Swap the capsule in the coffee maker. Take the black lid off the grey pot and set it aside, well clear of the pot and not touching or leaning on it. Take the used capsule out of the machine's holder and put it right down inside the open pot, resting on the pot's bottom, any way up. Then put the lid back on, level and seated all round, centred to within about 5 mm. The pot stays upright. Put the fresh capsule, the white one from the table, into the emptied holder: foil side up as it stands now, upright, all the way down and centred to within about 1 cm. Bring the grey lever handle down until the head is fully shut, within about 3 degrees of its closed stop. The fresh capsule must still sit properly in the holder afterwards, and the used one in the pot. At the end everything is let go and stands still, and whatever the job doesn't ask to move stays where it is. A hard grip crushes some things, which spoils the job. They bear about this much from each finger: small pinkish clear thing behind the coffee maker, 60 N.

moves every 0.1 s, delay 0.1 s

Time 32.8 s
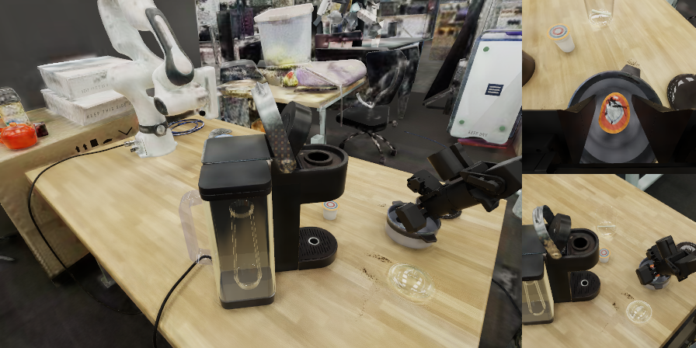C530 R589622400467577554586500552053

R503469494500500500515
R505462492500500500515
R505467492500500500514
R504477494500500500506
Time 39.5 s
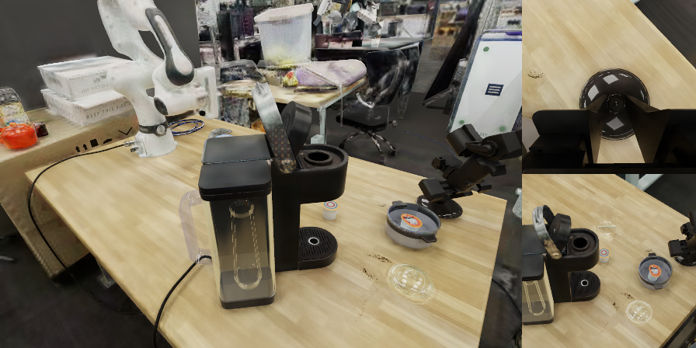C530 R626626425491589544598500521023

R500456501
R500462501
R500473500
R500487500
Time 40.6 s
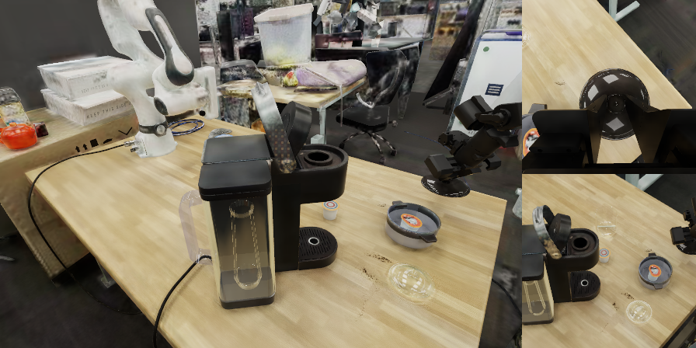C530 R625611426491589545598500521023

R425500452500482500500
R413501435500477500500
R425502433500478500500
R453502452500485500500
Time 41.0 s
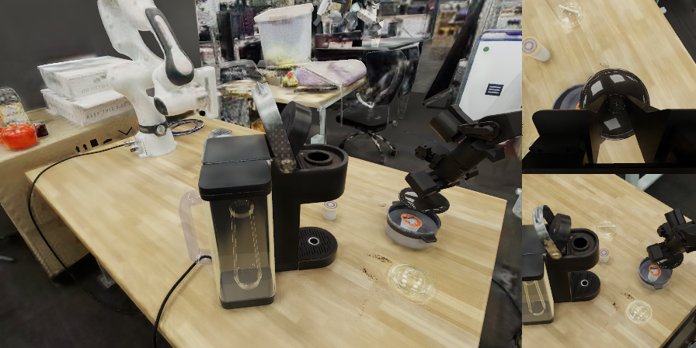C530 R598611406480589541590500544023

R482501479500494500500
R497499497
hold
hold
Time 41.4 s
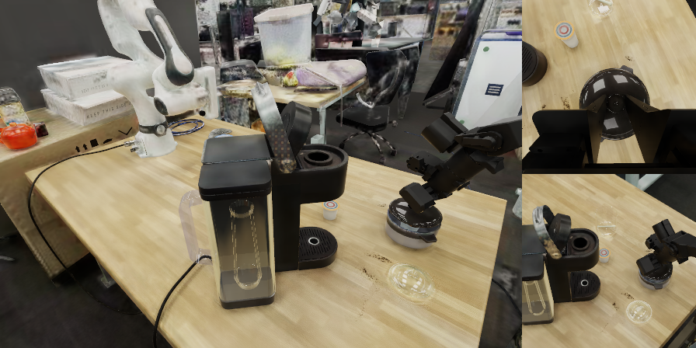C530 R591611397476589539585500552023

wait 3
R500502500
R500503500
R501505500
R501506499
R500505499
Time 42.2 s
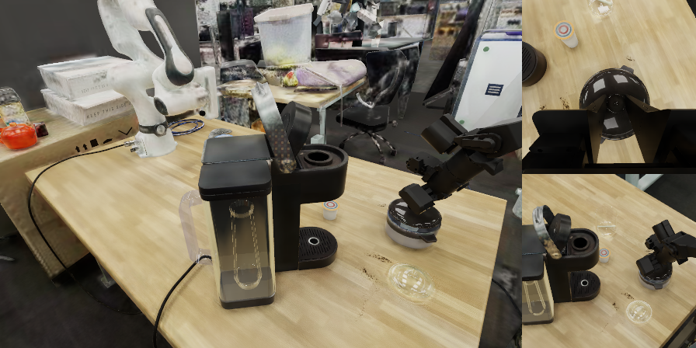C530 R591612397476589539585500552023

R500504500
R501505500
R500505499
R500504499
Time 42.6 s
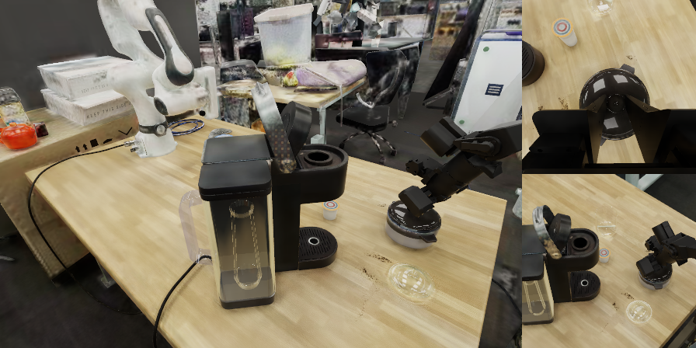C530 R591613397476589539585500552023

R500503499
R501502500
hold
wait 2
R500500500500500500517
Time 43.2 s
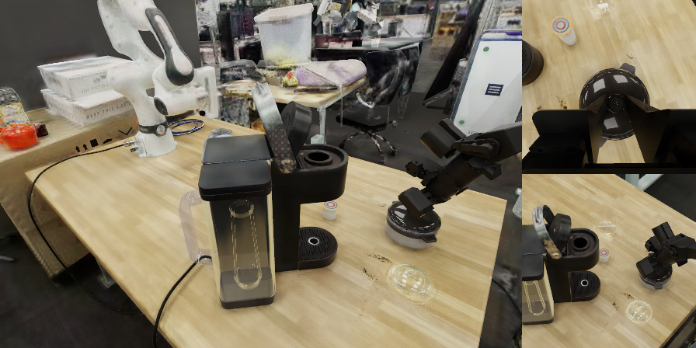C530 R591614397476589539585500552023

R500500499500500500517
R500500500500500500511
hold
hold
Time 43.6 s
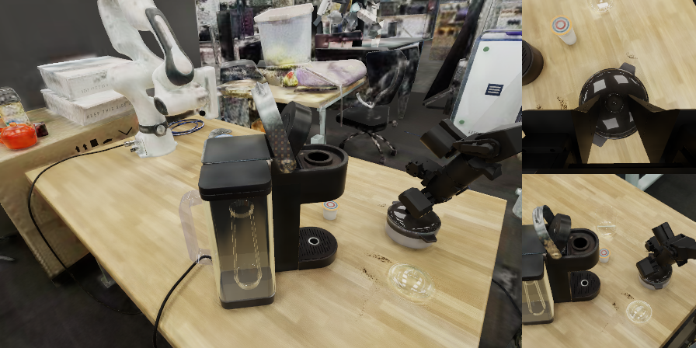C530 R591614397476589539585500552039

hold
hold
R502494497500500500511
R504487494500500500511
R505474492500500500521
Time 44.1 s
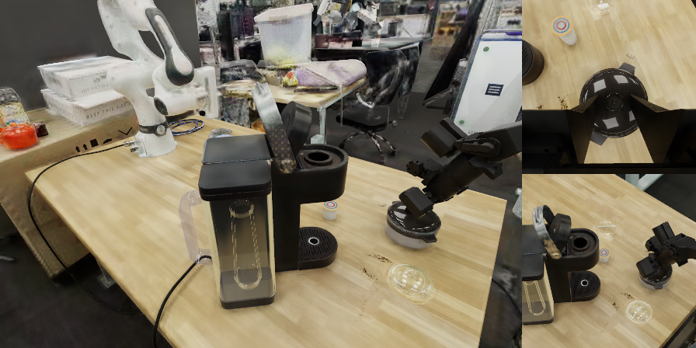C530 R591613396476589539585500552049

R505465492500500500514
R503468495500500500514
R501475498
R500488500
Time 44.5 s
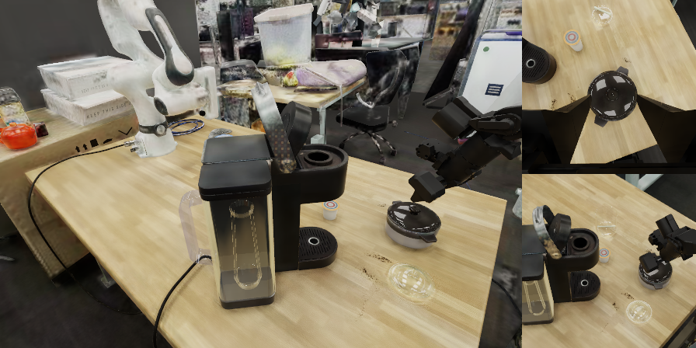C530 R592601394476589539585500552070

R500496500
hold
hold
R497501503501500500500
R486504510503499502500
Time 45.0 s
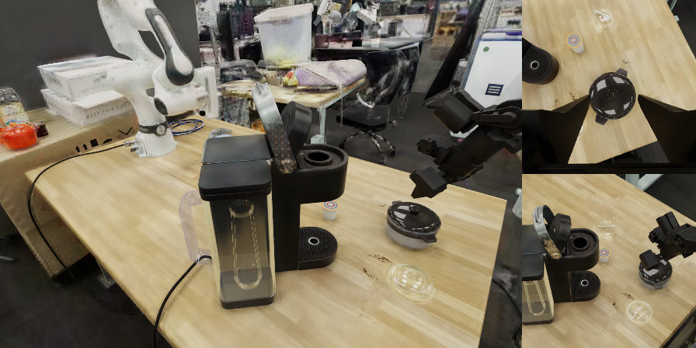C530 R592599394476589539585500552072

R472508520507497504500
R459512528510495506500
R450515531512494508500
R445517531513494509500
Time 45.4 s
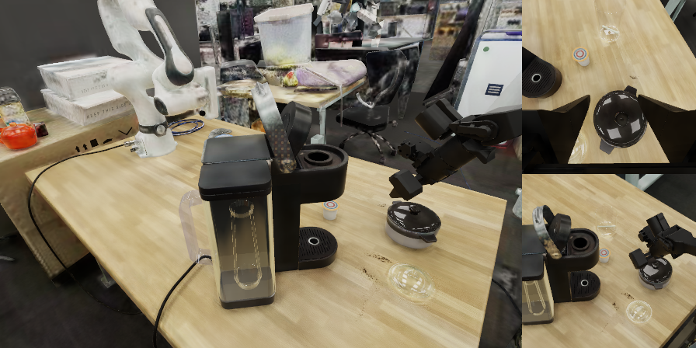C530 R580603403469583547583500556072

R443518528513494509500
R444519522513494510500
R448518516512494509500
R456515511510495508500
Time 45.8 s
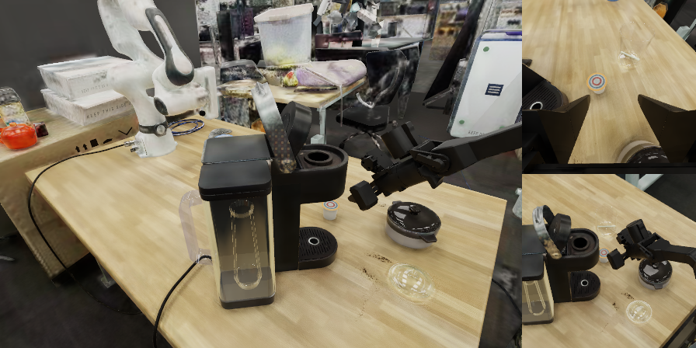C530 R557612412454568557578500563072

R467511507508496507500
R480507503505498505500
R493504501
hold
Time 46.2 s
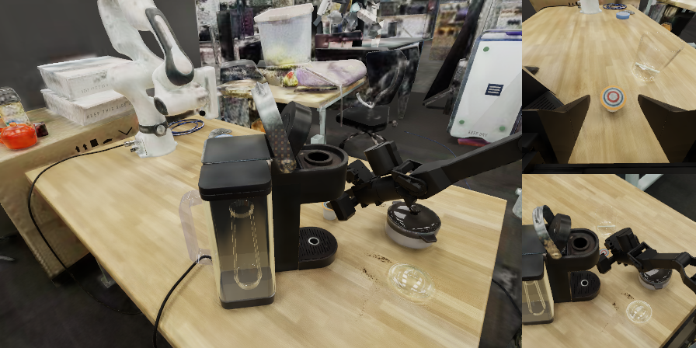C530 R546617414446559560575500567072

hold
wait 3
R498502502
R496505504
R496506504
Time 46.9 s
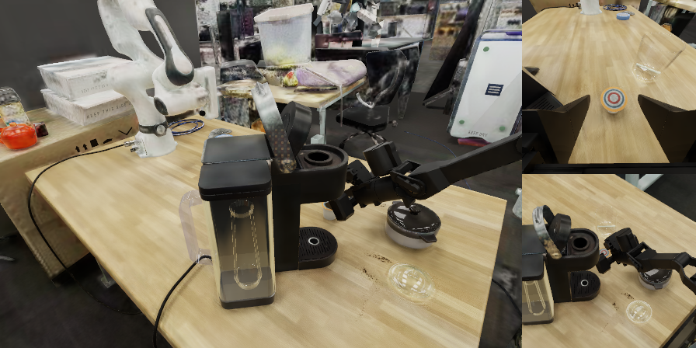C530 R545617415446559560575500567072

R497507503
R498505504
R498503502
R499503502
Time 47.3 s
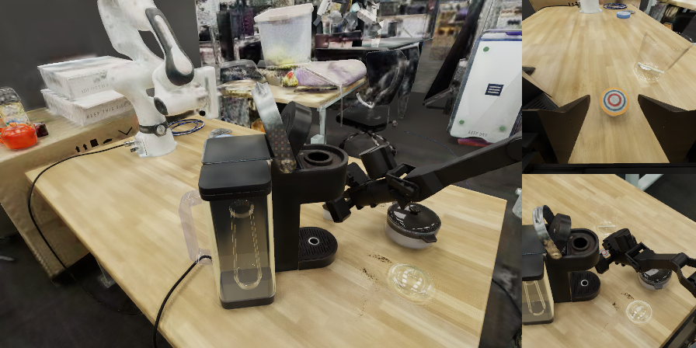C530 R544620416446559560575500567072

R499504502
R498505502
R498504501
R499504502
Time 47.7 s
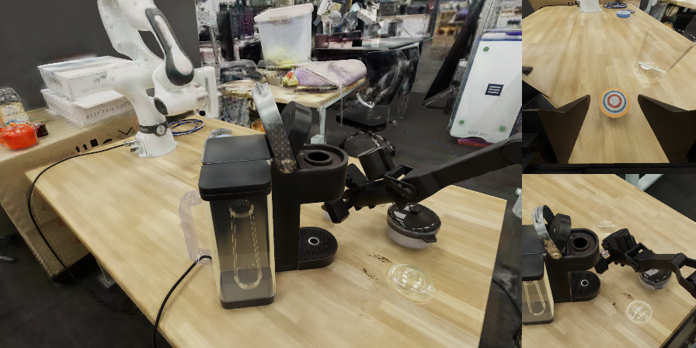C530 R543621417446559560575500567072

R498503502
R498503503
R499502502
R499503501
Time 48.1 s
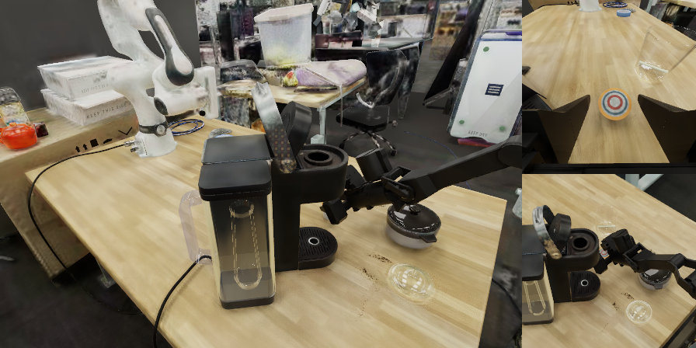C530 R543622418446559560575500567072

R499504501
R499504502
R498503502
R498503502
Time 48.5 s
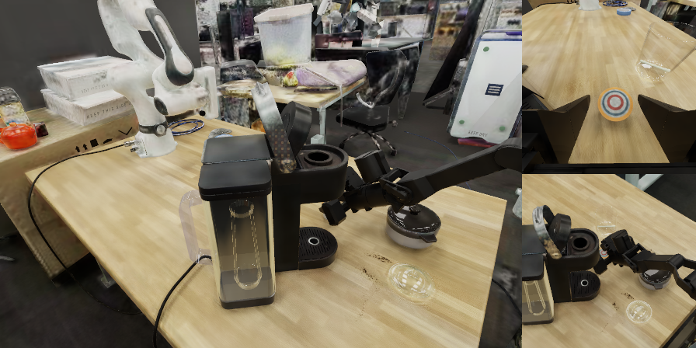C530 R542624418446559560575500567072

R499502501
hold
hold
hold
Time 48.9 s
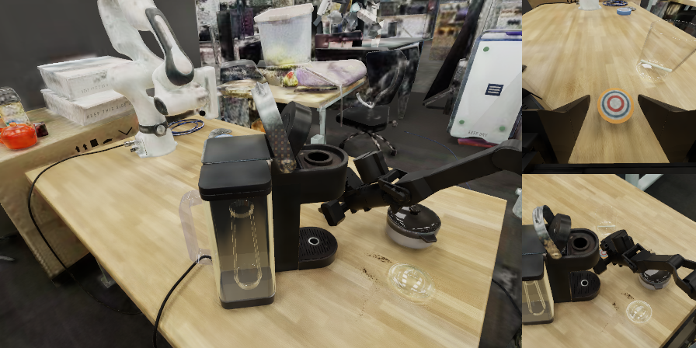C530 R542624419446559560575500567072

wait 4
R500500500500500500495
R500499500500500500495
R500499501500500500490
R500500500500500500490
R500499501500500500490
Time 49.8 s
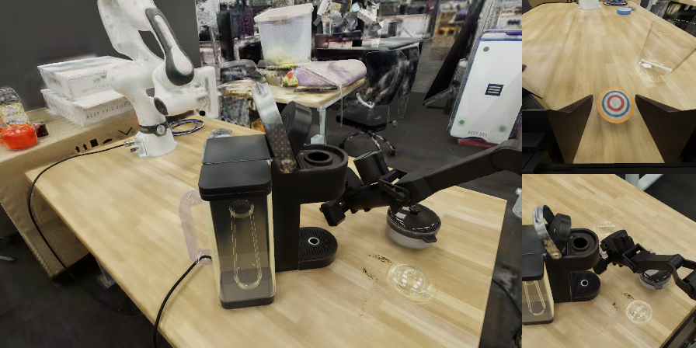C530 R542624419446559560575500567058

R500501500500500500490
R500500500500500500490
R501500500500500500490
R500501500500500500495
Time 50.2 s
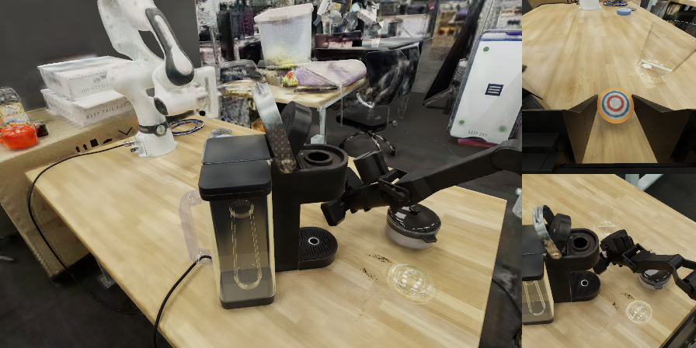C530 R542624419446559560575500567048

R500501499500500500495
R500499501500500500495
R500500500500500500505
hold
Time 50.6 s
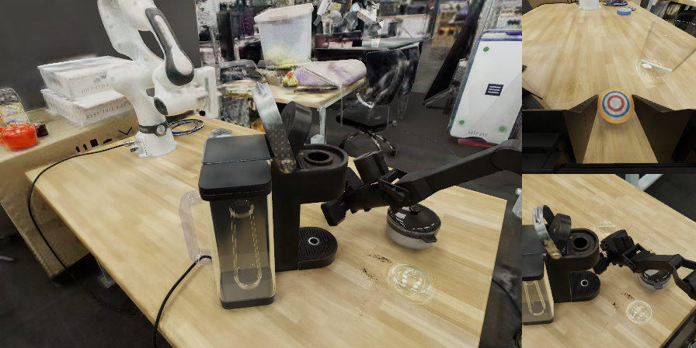C530 R542624419446559560575500567047

hold
hold
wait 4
R506492501
R511484502
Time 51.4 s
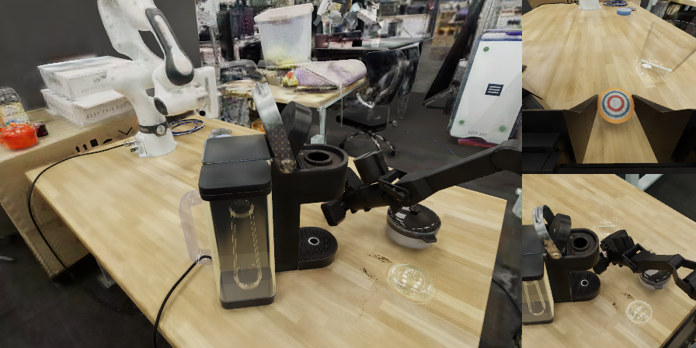C530 R542624419446559560575500566047

R516475502
R518471502
R519465500
R520461498
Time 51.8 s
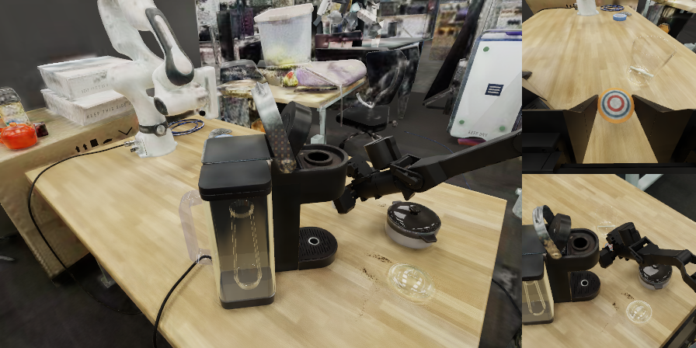C530 R549614420447559561575500566047

R521455495
R521453493
R520451492
R519450493
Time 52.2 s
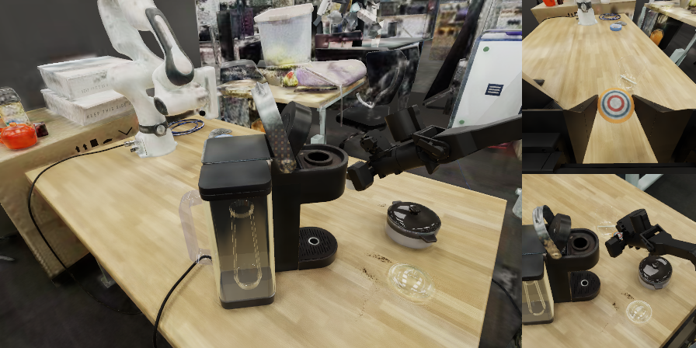C530 R557596418446559561575501566047

R515448494501501501500
R512447495
R507446497503502502500
R505446498503502502500
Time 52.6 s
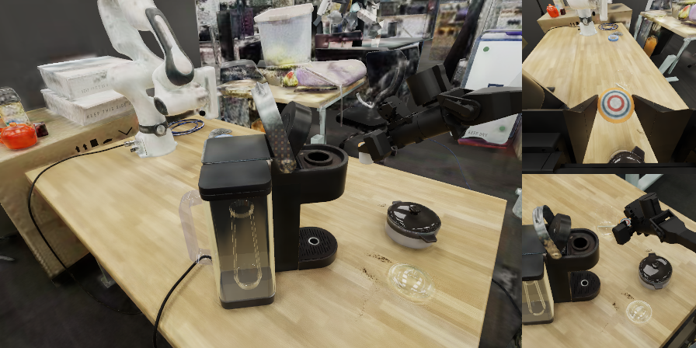C530 R562575417446558562576501565047

R502448500503503503500
R501450500503503503500
R500463500503502502500
R500473500
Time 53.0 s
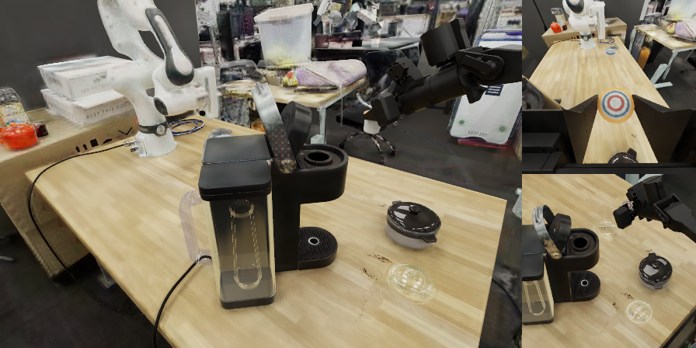C530 R562555417446553566578500563047

R499488500
R500497500
hold
hold
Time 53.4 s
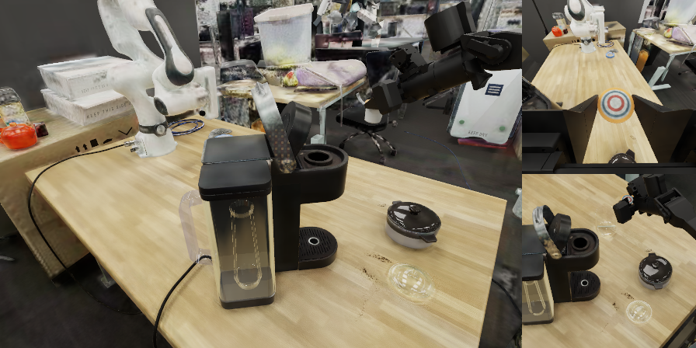C530 R562551417446552566578500563047

hold
R487501493500499500500
R456504474499493500500
R423506450499486499500
R408508431499482498500
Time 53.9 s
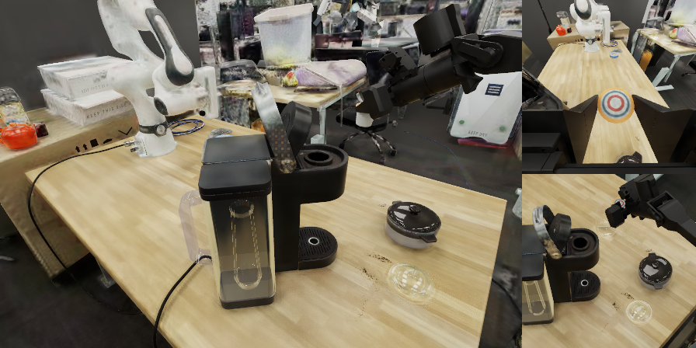C530 R551552411443553563574500567047

R417508429499484498500
R446505448499489499500
R478502478499495500500
R497499498
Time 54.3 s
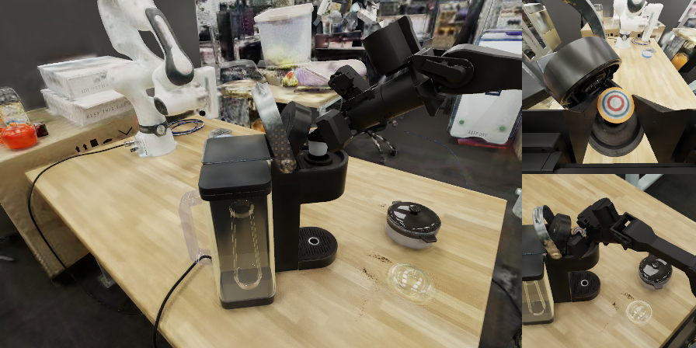C530 R523555386433555549559500581047

R501499501
hold
hold
hold
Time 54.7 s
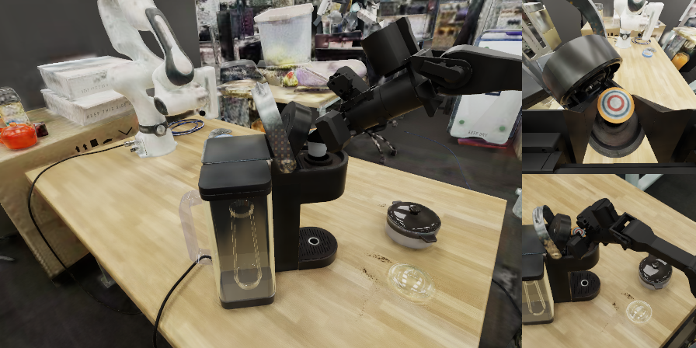C530 R523555386433555549559500581047

hold
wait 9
R500501500
R500504500
R500504500
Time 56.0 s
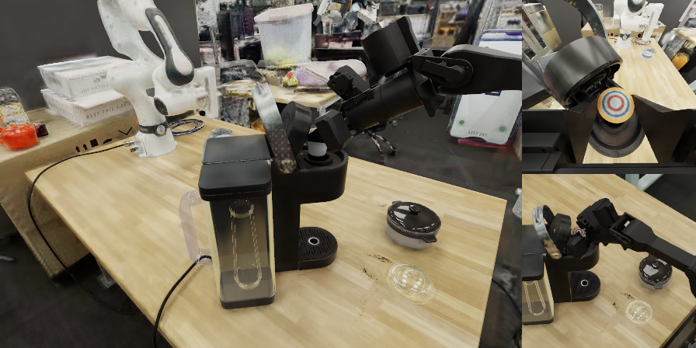C530 R523556386433555550559500581047

R500505500
R500505500
R500503500
R500504500
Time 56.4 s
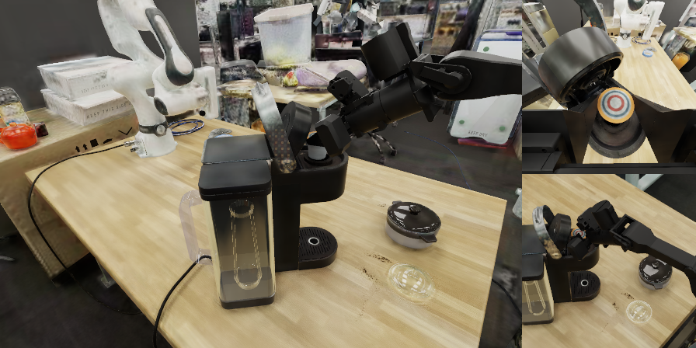C530 R523557386433555549559500581047

R500505500
R500505500
R500504500
R500505500
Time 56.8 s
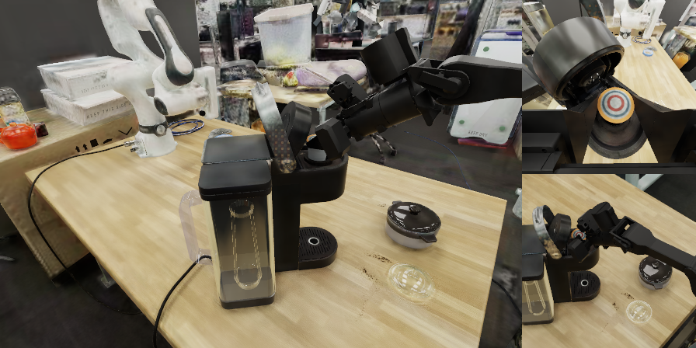C530 R523559386433555549559500581047

R500505500
R500505500
R500504500
R500504500
